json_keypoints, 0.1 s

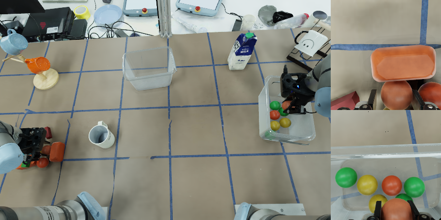R 479 -478 116, 0 0 -100, 98 -21 0, 39. L 356 548 32, -1 0 -100, -100 -1 1, 52. Camera 176 -21 795, 41 4 -91, -2 -100 -5
{"right": {"points": [479.3, -477.0, 236.1, 450.0, -471.3, 116.2, 508.1, -483.8, 116.1]}, "left": {"points": [356.6, 547.8, 152.4, 319.7, 547.3, 32.7, 391.4, 547.8, 32.1]}}

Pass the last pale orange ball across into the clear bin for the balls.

{"right": {"points": [479.4, -477.2, 237.2, 469.2, -475.6, 117.2, 488.9, -479.9, 117.1]}, "left": {"points": [357.1, 546.6, 142.4, 320.4, 546.3, 22.7, 392.1, 546.6, 22.1]}}
